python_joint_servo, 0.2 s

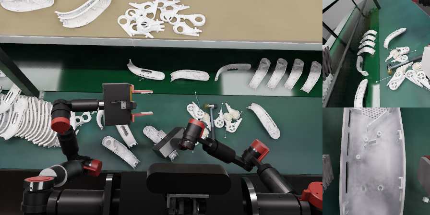R joints 139 -103 -145 -90 28 101 25, 289 40 57, 29 28 -91, 70 -71 0, 66. L joints -109 -96 102 -139 -62 96 54, 350 93 342, 17 -96 -24, -85 -2 -53, 69. Camera -23 56 1202, 38 -1 -92, 2 -100 1
right.servo_j([2.429, -1.793, -2.539, -1.567, 0.495, 1.768, 0.429])
right.gripper.move(0.066)
left.servo_j([-1.894, -1.675, 1.785, -2.419, -1.089, 1.667, 0.941])
left.gripper.move(0.069)

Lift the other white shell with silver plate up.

right.servo_j([2.490, -1.814, -2.453, -1.656, 0.537, 1.922, 0.435])
right.gripper.move(0.069)
left.servo_j([-1.899, -1.676, 1.794, -2.417, -1.087, 1.672, 0.936])
left.gripper.move(0.070)
